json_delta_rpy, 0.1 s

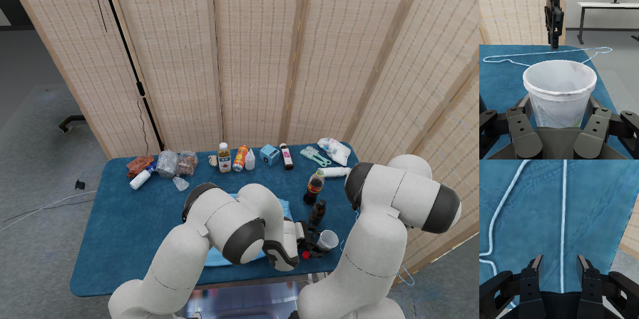R 326 -617 40, 1 0 -100, 26 -97 0, 40. L 302 -346 51, 1 -93 -36, -100 -2 1, 61. Camera -107 28 1098, 65 -3 -76, -6 -100 -1

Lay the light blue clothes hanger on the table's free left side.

{"right": {"position": {"x": -0.1, "y": -0.1, "z": -2.6}, "grip": 0.48}, "left": {"grip": 0.25}}
